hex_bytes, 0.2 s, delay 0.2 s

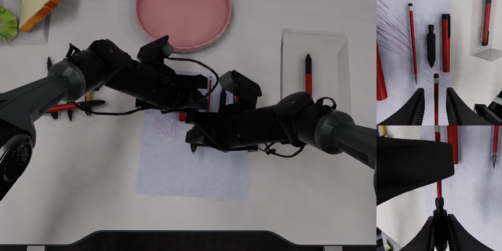R 17 794 299, -68 72 14, 72 69 -7, 12. L 19 793 363, 70 72 1, 72 -69 -7, 22. Camera 864, 0 93 37, 100 0 0

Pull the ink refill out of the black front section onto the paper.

800800800800800800FFF7F880480A800800800FFF
